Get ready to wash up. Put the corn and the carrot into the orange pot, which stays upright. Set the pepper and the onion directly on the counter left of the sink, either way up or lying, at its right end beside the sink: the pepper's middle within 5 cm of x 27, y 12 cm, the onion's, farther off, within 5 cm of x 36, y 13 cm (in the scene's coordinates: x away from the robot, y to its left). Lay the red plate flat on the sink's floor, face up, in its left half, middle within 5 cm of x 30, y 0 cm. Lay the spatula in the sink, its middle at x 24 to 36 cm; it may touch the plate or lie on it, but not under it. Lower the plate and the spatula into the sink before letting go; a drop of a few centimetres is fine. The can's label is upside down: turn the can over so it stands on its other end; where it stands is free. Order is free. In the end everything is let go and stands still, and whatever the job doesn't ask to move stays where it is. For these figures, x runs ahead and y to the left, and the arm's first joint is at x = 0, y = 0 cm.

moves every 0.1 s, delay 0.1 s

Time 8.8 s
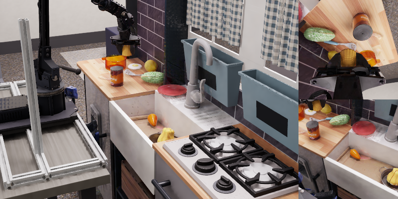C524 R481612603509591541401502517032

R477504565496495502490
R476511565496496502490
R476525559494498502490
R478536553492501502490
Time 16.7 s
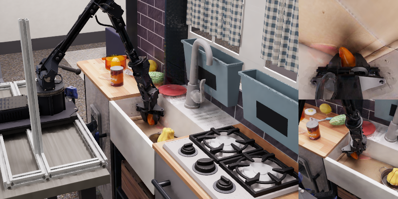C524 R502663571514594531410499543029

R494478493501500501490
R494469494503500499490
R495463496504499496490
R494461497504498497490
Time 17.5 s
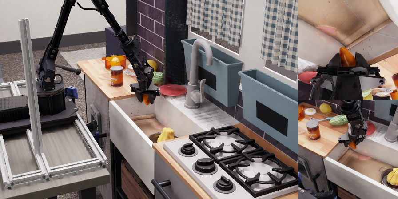C524 R498644570515591538407500537030

R499499497
R498499497
R498499497
R500499498
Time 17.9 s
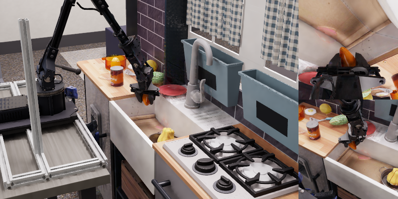C524 R498644570515592537407500537030

hold
hold
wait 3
R492482505502494500490
R484464510503487499490
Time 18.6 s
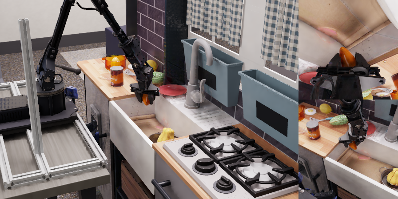C524 R496642570512592538406498534030

R480450524504480496490
R478446535503474494490
R473455550499467495490
R471464557497464496490
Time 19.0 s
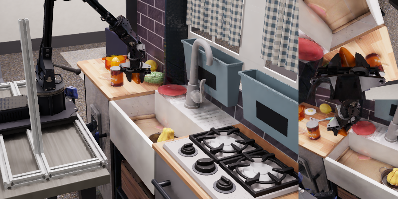C524 R488626577503591542400500508030

R468478564493463498490
R469488566489465498490
R470498569487467497490
R471505570486469495490
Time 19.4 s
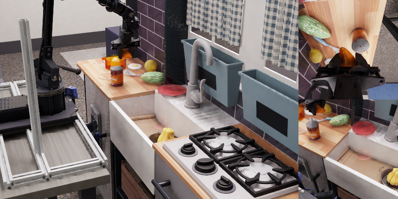C524 R479615600490595528408502461030

R472512571486474492490
R473518570486478490490
R477525552488484492490
R482529535490490494490
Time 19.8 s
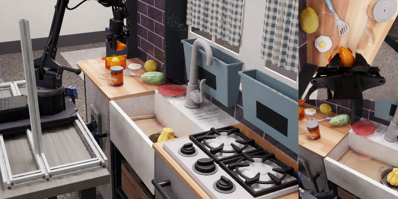C524 R471618626497600506425501434029

R490520517494495498490
R494510508
R497504502
R498503502
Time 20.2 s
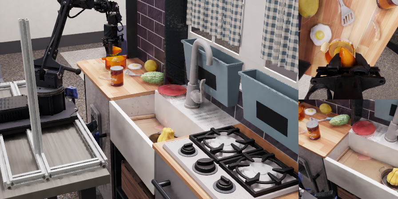C524 R467624632500600498429499430029

R498503502
R498502502
hold
hold
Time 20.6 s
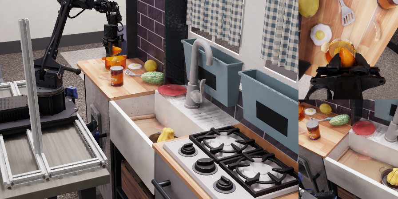C524 R467624632500600498429499430029

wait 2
R500510499
R500520498
R500519497
R499515497
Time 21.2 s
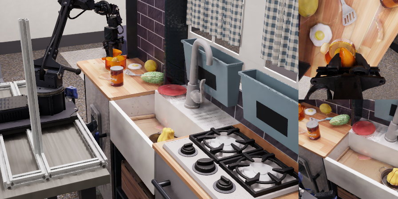C524 R468627632500600499429499430029

R500507499499500500514
R499503499500500499514
R499502499500500500511
R500502499
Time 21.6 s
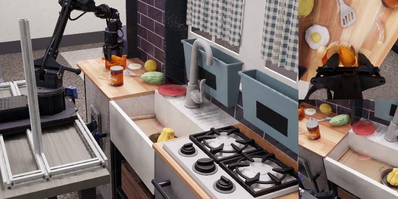C524 R468630632500600498429499430041

hold
hold
hold
hold
hold
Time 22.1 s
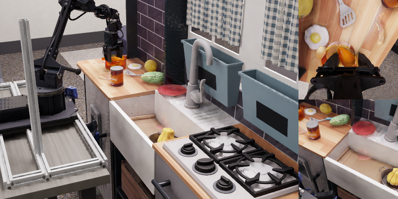C524 R467630632500600498429498430042

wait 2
R500496501500500500495
R500493501501501499495
R500492502
R501491502
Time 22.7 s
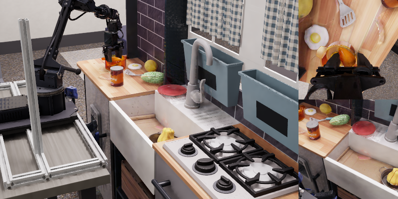C524 R467630632500600498429498430038

R502489502
R501488502502500499500
R501487503
R499488503501500499487
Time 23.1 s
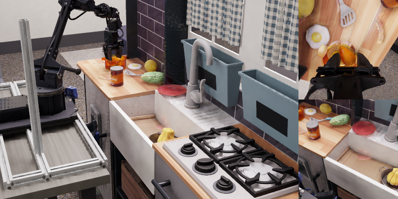C524 R468629632500600499429499430038

R497490504501500500487
R495491504501500500493
R495492503
R496493503501500500484
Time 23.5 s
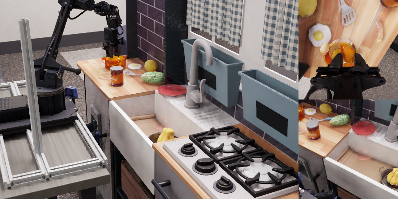C524 R467627633500600499429500430025

R497494503501500500484
R499494502501500499492
R499494502
R498494502
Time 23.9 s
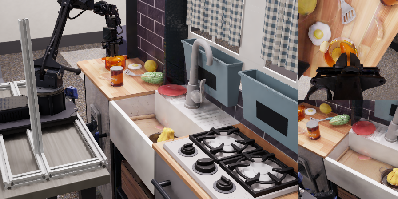C524 R467626633501600500429500430007

R499496501
R499498501
R500502499499500500500
R500505499
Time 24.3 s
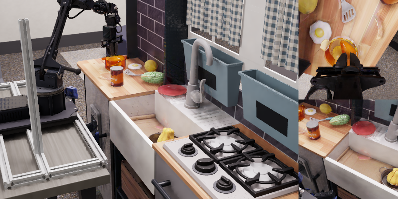C524 R466625633501600500429501430007

R500508498
R499510498498500500500
R499510498
R500511497
R499511497
R500512498
R500514498
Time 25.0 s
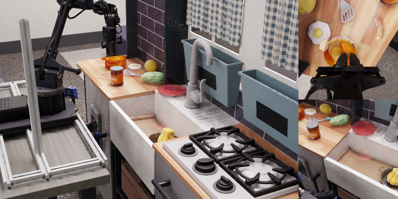C524 R466626633501600500428500430007

R500512498
R500513497
R500514498
R500512497
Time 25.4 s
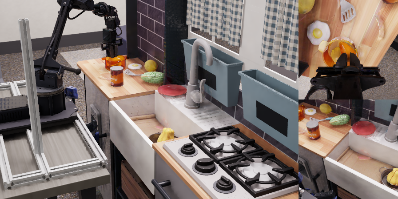C524 R466628633501600500428501430007

R500510497
R500508498
R500508498
R500507498
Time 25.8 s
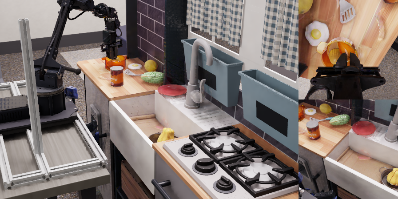C524 R466629633501600500428500430007

R501507498
R500505499
R500503499
hold
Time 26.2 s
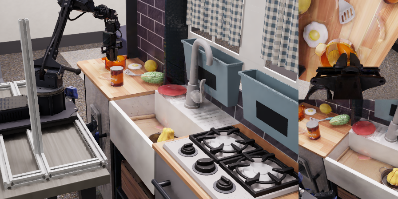C524 R466631633501600499428500430007

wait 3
R503481501502501500500
R507463501503502499500
R518464481503512490500
R528469464503521481500
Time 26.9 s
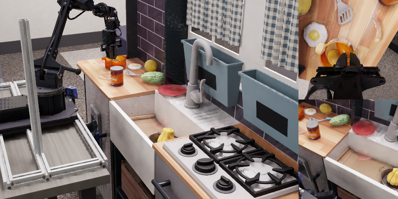C524 R467626631503600498426501433007

R531479451502524479506
R535485447503525478506
R537489444505524478509
R538492442507524479507
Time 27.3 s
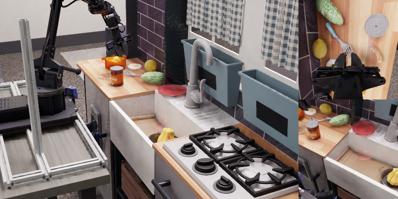C524 R479620613534594494413530461013

R538501440508523482500
R538507441508522483500
R538521444507521488500
R538532448507519492500
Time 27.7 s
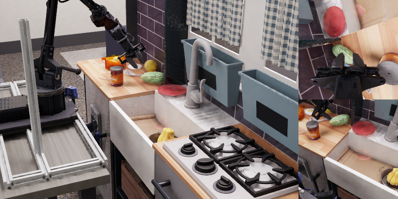C524 R494623591557582491418556493019

R533529465507515495500
R526527480505510499500
R515515492503505499500
R506505496
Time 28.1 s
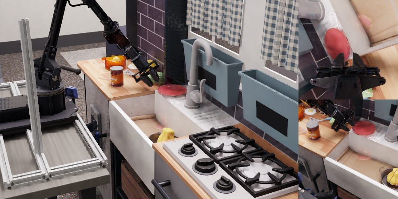C524 R505634580561579489422562512019

R504498499
R504497499
R504497499
R504498499
R503498500
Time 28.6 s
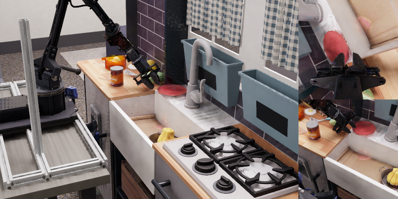C524 R505635579561579488423562513019

hold
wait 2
R504505499
R508511498
R507512498
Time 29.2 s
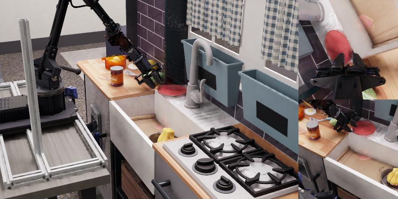C524 R507635580562578489423563514019

R505511498
R504506498499500502500
R503503498
R504501498
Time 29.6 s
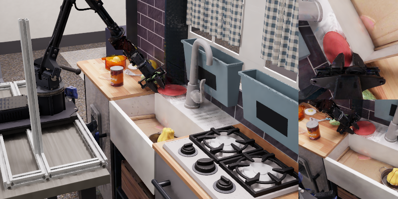C524 R510638579562578488423563513019

R503503498
R502502499500501501482
R500502499501501501482
R499502499500500501494
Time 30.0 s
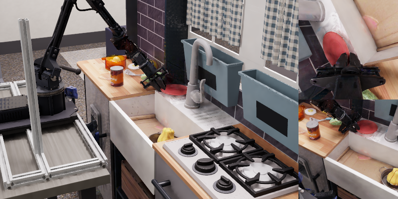C524 R511637579562578488423563513006

R498503499500500501495
R498503499500500501495
R499503499
R496492494499501501495
R492482488498502501495
R492482483501507500495
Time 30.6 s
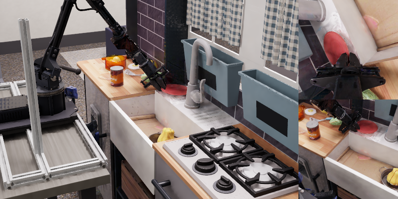C524 R511637578561579488422562512006

R494484481504511499496
R500486488507515498496
R505486496510517497497
R503490497510518498497
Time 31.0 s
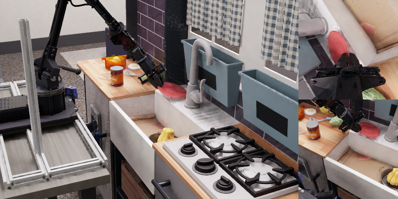C524 R508633573558580484426559531005

R501491495509518499497
R501493497505511499497
R502494499502504498497
R501494499
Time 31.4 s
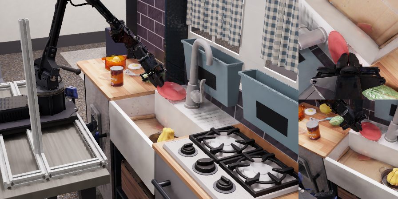C524 R509632572555581482432556546005

R501495500
R501495500
R501495500
R500497499
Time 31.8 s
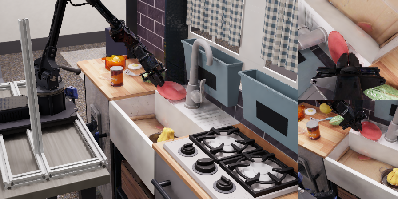C524 R509631572556581482432557547004

R500498500
hold
hold
hold
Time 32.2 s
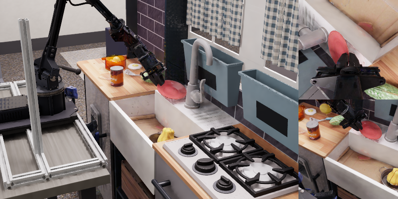C524 R509630572556581482433557548004

R492496488501505501497
R486494475502510502497
R492491480509520500497
R501491490515529499497
R502494494515530500497
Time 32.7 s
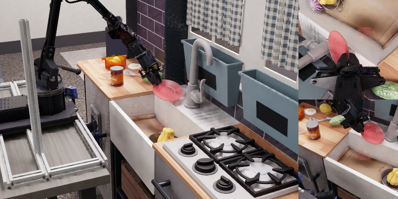C524 R506627565550584477448550570004

R501497493514530501497
R500502492512530502497
R499506491511531503497
R499508491511531504497
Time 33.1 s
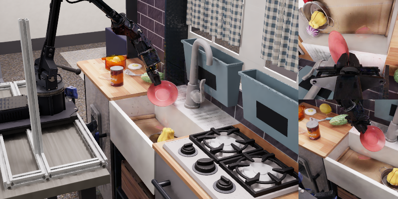C524 R506626563540588475481535592004

R499509491511531504497
R499509492510532505497
R498509492509532506497
R499510493509532506497
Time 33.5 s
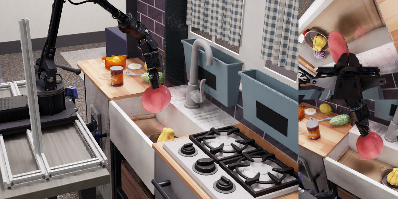C524 R505628560523594476524519595004

R499511494509532506497
R499511495508532507497
R498511495508532508497
R499511495507532508497
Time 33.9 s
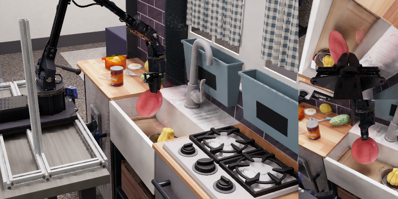C524 R504631558505598482564511576004

R498512495506532509497
R498512496506531510497
R498511495506531511497
R498511495506532512497
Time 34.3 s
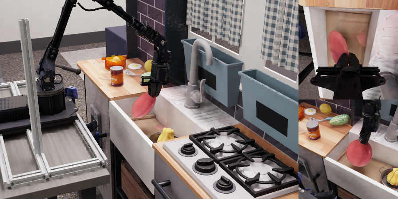C524 R503634557487599494590514541004

R498512496506532512497
R498512496505531513497
R498511497505530514497
R498511497505531515497
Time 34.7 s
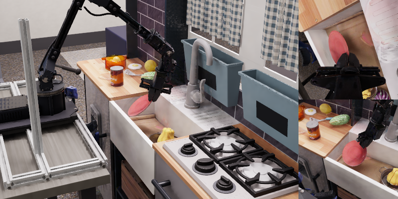C524 R501637557472595512596528499004

R499511497505531516497
R499512497505529517497
R499511497504529518497
R496526495502522519497
